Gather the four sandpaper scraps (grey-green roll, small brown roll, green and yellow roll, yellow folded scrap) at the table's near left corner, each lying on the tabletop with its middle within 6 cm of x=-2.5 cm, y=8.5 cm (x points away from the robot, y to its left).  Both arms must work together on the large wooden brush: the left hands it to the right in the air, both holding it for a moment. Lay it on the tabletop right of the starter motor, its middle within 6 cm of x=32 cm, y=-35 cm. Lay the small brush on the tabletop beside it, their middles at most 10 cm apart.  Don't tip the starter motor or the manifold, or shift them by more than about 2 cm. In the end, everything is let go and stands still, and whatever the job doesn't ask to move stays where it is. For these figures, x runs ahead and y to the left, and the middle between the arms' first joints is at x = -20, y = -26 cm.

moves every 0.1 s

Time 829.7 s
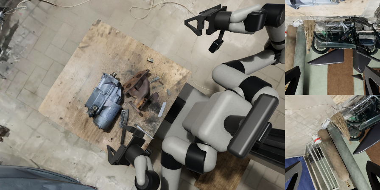C585 R539651335432561540428457445089e637679312 L469655228435563543445501416089e517677150

L500500501e500500500
R501499501 L500501502501501498500e498499500
R501499502 L500502505502502496500e496498501
R501499502 L500503509502503494500e493497501
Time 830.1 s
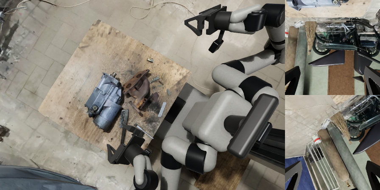C585 R539651335432561540428457445089e637679312 L469656229438564545444504417089e516677151

L500503513503504492500e491495501
L502504515503506490500e490494502
L502504517504506489500e488493502
L503504519504506487500e487492503
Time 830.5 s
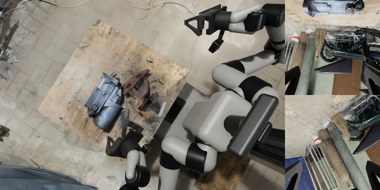C585 R539651335432561540428457445089e637679312 L470659236451571551440515422089e512675151

L503505520504506486500e486490503
L504505522504506484500e485489503
L504505522504506483500e484488504
L505505523504506482500e484487505
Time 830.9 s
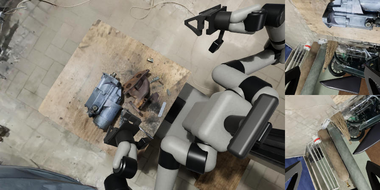C585 R539651335432561540428457445089e637679312 L471663244473577558439533428089e506670153

L505505523503505481500e484486505
L506506523502504479500e484485505
L505506522502503479500e485484505
L504507521502501478500e486483505
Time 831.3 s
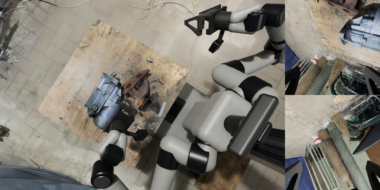C585 R539651335432561540428457445089e637679312 L473667253500579561448552432089e500665155

L503508520501500478500e487483505
L502510519500498477500e487482506
L500510517499496478500e489481506
L498512516499495478500e490479506
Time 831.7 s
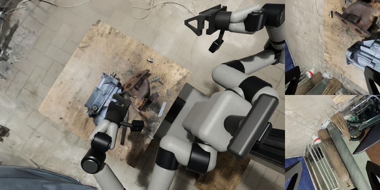C585 R539651335432561540428457445089e637679312 L475673261525576561470566430089e495658157

L496515513498493478500e491479505
L494516510496490479500e493479505
L492518508495489479500e495479505
L491522504495487480500e496478505
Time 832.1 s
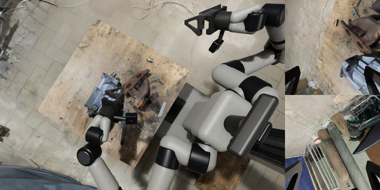C585 R539651335432561540428457445089e637679312 L472678265537569562499567426089e493649159

L492536500493485476500e496480504
L493536496492484479500e499477503
L486519495494483486500e501469504
L482521488492482489500e503472503
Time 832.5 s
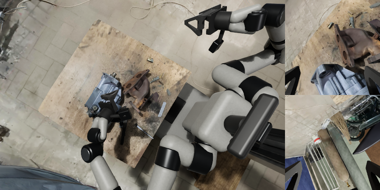C585 R539651335432561540428457445089e637679312 L469693262543563564536553423089e493641160

L483527483492481488500e505479501
L484531477491480488500e506480501
L486529473491480489500e508480501
L486527470490479491500e509480500
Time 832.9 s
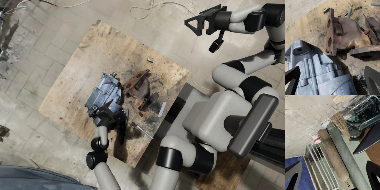C585 R539651335432561540428457445089e637679312 L465707252537565567564534432089e495634161

L487526467490479492500e510481500
L489524464491480493500e510482500
L491524461491480494500e511484500
L494523460491481495500e512485499
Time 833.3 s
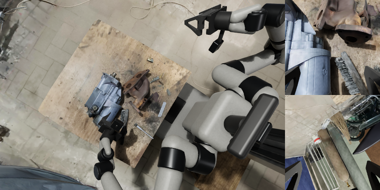C585 R539651335432561540428457445089e637679312 L463718238526570566584517449089e499627160

L495519460491482495500e512486500
L497516461491483496500e511486500
L499515462492484497500e511487500
L501514464493486497500e510490500
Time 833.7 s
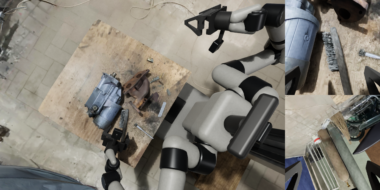C585 R539651335432561540428457445089e637679312 L464725222517576562594506468089e504622160

L501511467493487498500e510491499
L502509471494488498500e509492499
L502506476495490499500e508493500
L501505480496492499500e506495500
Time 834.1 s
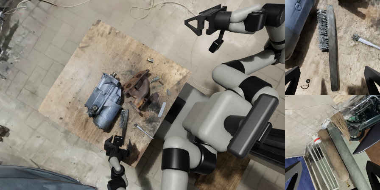C585 R539651335432561540428457445089e637679312 L466729212511581558598501481089e507619160

L500504484497494500500e504496500
L499502491498496500500e502498500
L499501495e501499500
L499500498
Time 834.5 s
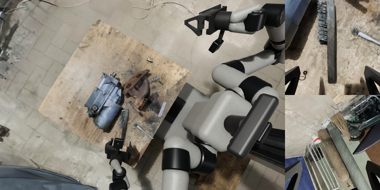C585 R539651335432561540428457445089e637679312 L467730209509582557599500485089e508618160

L499500498
L499500498
hold
hold
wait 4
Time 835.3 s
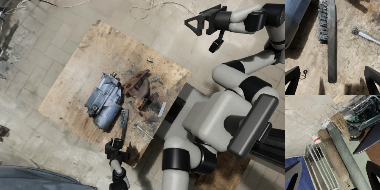C585 R539651335432561540428457445089e637679312 L466730209508582557599500486089e508618160

L500507500500500500460
L500514501500500500460
L500526503500500500466
L503535505501501500486
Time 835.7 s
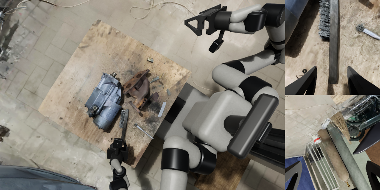C585 R539651335432561540428457445089e637679312 L465736208507582557599500487040e506623159

L503535505
L503530505
L501523505
L502519503
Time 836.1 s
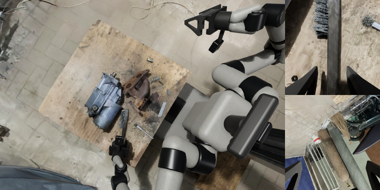C585 R539651335432561540428457445089e637679312 L466746209507582557599500487039e501632158

L502513503
L501509502
L500505502
L500503501
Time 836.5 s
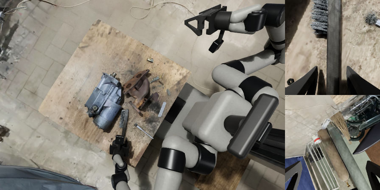C585 R539651335432561540428457445089e637679312 L466749210507582557599500487039e500634158

L501502501
L501502501
hold
hold
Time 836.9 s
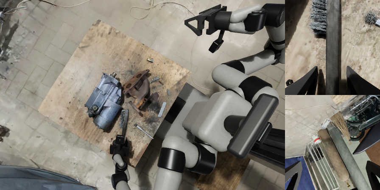C585 R539651335432561540428457445089e637679312 L466749210508582557599500486039e500634158

hold
L500500501500501500461
L500500501500501500460
L501500500500500500476
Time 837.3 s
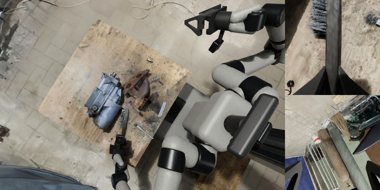C585 R539651335432561540428457445089e637679312 L466749210508582557599501486016e500634158

L501500500500500499485
L501500500500500499485
L501500500500500500485
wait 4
R497502497498502499486 L500493500
R495503495496504498486 L500486500
R488508489491509494492 L499469499
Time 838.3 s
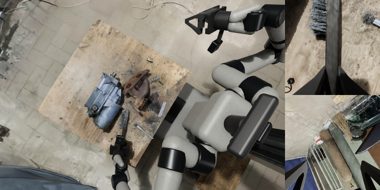C585 R537651334435564541425455451074e636677314 L466747209508582557599500486016e502631159

R483514483487512491500e487484523 L497453501
R477518477483514489500e482474530 L495438502
R475515475481516490500 L495430503
R474517474480516489500 L499430514500504501490
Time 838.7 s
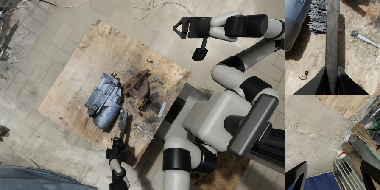C585 R529657327453581534412456481074e629666324 L467724210509582556599499485016e510615161

R474520472479515488500 L500433524500507501490
R474521472478514489500 L503447542501511501490
R474520472477514490500 L505459554501514502490
R473518473476514493500 L509476560502516500490
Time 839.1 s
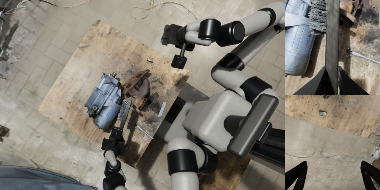C585 R519665316471595512406469514074e615648334 L468705226517583553595500469016e516608161

R471517473476513494500 L511486561503517499490
R471519472474512495500 L510493553502514499490
R471521472473513496500 L511496547502513499490e472536494
R472523472474512497500e471493505 L510498537501510498490e476534496
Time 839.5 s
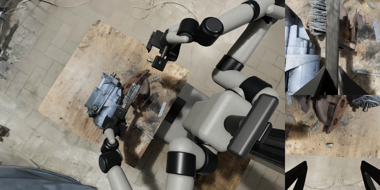C585 R508671306475596485409482537074e602640337 L471703244527583550588500453016e507618159

R471525472475510499500e475498505 L506495533502509500490
R472528472478509500500 L500493522502506502490
R472530471481507501500 L500496512500504501490
R478536472486504500500 L500498506
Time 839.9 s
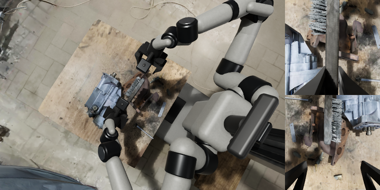C585 R495683294470585457415498553074e591643339 L473702253532582548584499445016e501626159

R482535474491502501500e481504502 L499498503
R486531478495501501500e482495501 L499498501
R489528481 L499498500
R491522482 L499498500
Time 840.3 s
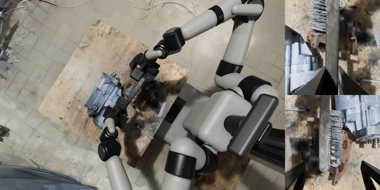C585 R489694286468582453417499555074e584644339 L473702254532582548583499445016e501626160

R494523485 L499498500
R496520488e486488498 L498498501
R496516491e487482498 L498498501
R497506493
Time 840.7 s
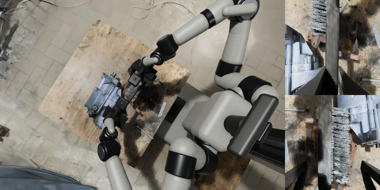C585 R487702282469582452417501555074e579641339 L472702254532582547583500445016e501626160

R497502494
R500503497
R500502498e497491499
Re498491499
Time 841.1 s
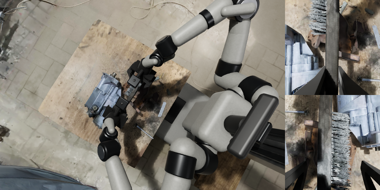C585 R487702282469582452417501555074e578640338 L472702254532582547583500445016e501626160

hold
R501499498
R501500498
hold
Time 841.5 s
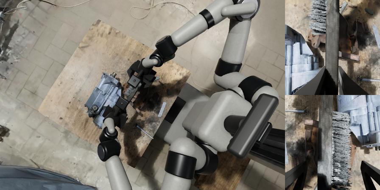C585 R487702281469582452417500555074e578639338 L472702254532582547583500445016e501626160

hold
hold
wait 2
R500500500500500500460
R500500500500500500460
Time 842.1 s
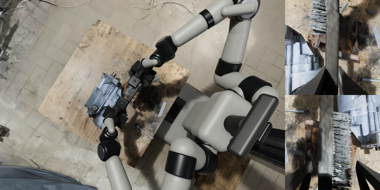C585 R487702281469582452416500555050e578638338 L472702254532582547583500445016e501626160

R500500500500500500460e498490498
R500500500500500500460e498490498
R500499500500500500462
R501500501500500499462
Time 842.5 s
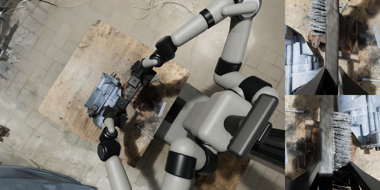C585 R487702281469582452416500555039e577636338 L472702254532582547583500445016e501626160

R500499500500500500462
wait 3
L501501500500500500521
L501501500500500500521
L501501499500500499517
hold
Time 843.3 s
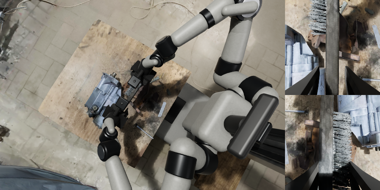C585 R487702281469582452416500555039e577636338 L472702254532582547583500444035e501626160

hold
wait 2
L496497495
L493494490
L489492474499504501500
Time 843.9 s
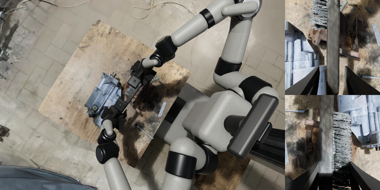C585 R487702281469582452416500555039e578636338 L471700251532582547582500443035e502625159

Re498487497 L486489463499510502500
R503501506e504487498 L494499461496518503500
R506499511501501501490 L506510467495526505500
R515502526500503501490 L520517478496530504500
